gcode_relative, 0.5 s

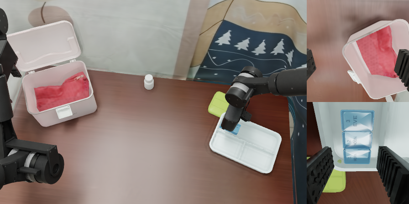R 539 -252 56, 0 -1 -100, -94 34 -1, 44. L 491 426 233, 2 1 -100, 100 -1 2, 80. Camera 70 -43 1045, 46 5 -89, 11 -99 0

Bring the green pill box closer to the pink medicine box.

T1 G91 G1 X26.4 Y8.4 Z14.0 A0.1 B0.1 C28.3 S80.0
